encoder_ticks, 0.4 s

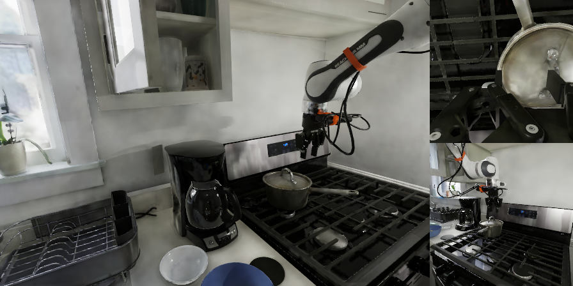R joints 0 0 -4 -125 -1 131 3, 552 -46 243, 8 -1 -100, 10 99 -1, 55. Camera 49 671 494, 84 -49 -22, -51 -86 -5
2045,2050,1998,624,2034,3534,2077,55

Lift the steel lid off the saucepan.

2064,2167,2016,770,2047,3464,2114,55
